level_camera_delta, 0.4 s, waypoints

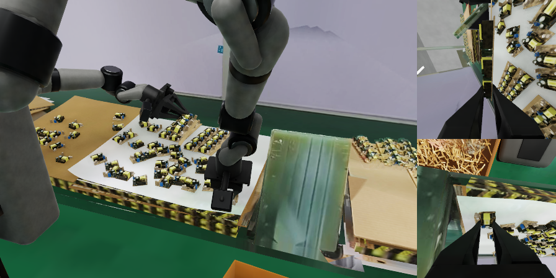R 47 494 624, 3 97 25, -98 -2 19, 23. L -72 397 871, 87 42 -24, -41 91 11, 16. Camera 522, 0 48 88, 100 0 0

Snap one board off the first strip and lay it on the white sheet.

R503504501501500499477 L500500500500500500484
